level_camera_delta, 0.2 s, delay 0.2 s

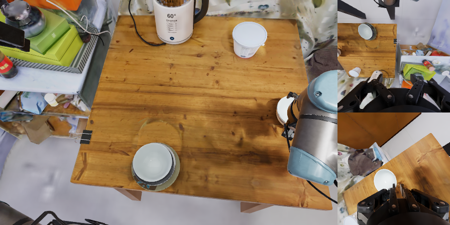R 319 650 293, 19 95 25, -56 31 -77, 20. L -336 331 326, 6 88 47, -100 1 10, 87. Camera 758, -6 89 46, 100 6 0

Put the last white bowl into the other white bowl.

R504505502500500500501
